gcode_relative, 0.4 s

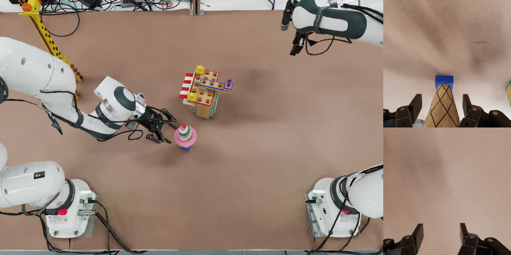R 582 -398 197, 0 -3 -100, 95 -30 0, 57. L 241 117 71, -29 -65 -71, 91 -40 0, 63. Camera -89 23 1038, 35 1 -94, 0 -100 -1

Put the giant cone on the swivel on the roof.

T1 G91 G1 X0.4 Y-0.3 Z0.2 A0.3 B0.0 C-0.1 S56.7
T2 G91 G1 X0.0 Y0.0 Z0.0 A0.0 B0.0 C0.0 S63.0
